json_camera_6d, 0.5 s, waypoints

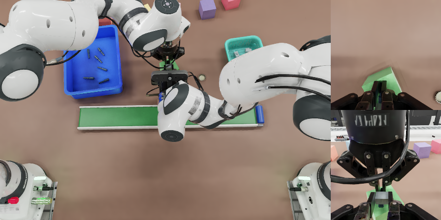R 15 -162 1070, -2 -69 72, 100 -4 -1, 23. L 10 -198 1100, 1 29 96, 100 -4 0, 8. Camera 1038, -2 -34 -94
{"right": {"position": [0.015, -0.162, 1.070], "rotation": [-0.031, -0.720, -0.694, 0.999, -0.038, -0.006], "gripper": 0.023}, "left": {"position": [0.010, -0.198, 1.100], "rotation": [-0.041, -0.957, 0.286, 0.999, -0.044, -0.002], "gripper": 0.008}}

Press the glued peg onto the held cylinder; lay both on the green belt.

{"right": {"position": [0.010, -0.161, 1.073], "rotation": [-0.034, -0.720, -0.693, 0.999, -0.043, -0.004], "gripper": 0.000}, "left": {"position": [0.010, -0.195, 1.105], "rotation": [-0.035, -0.957, 0.289, 0.999, -0.038, -0.005], "gripper": 0.000}}
